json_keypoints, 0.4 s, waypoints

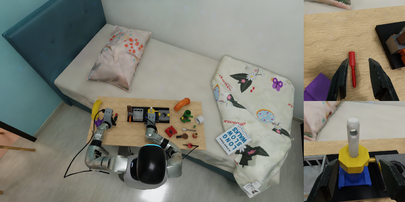R 369 -8 181, 97 -4 -25, -4 -100 -1, 64. L 349 257 156, 82 -20 -54, -22 -97 3, 31. Camera -105 -14 1226, 48 1 -87, 6 -100 2
{"right": {"points": [252.9, -3.1, 211.3, 370.7, 34.4, 181.5, 367.1, -50.0, 180.5]}, "left": {"points": [250.6, 281.8, 220.3, 342.9, 232.4, 156.4, 354.4, 282.0, 154.9]}}

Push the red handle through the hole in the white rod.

{"right": {"points": [213.2, -67.9, 242.2, 317.8, 0.0, 220.9, 335.5, -77.6, 211.4]}, "left": {"points": [257.9, 274.2, 206.2, 346.2, 239.5, 128.7, 351.6, 289.3, 128.7]}}
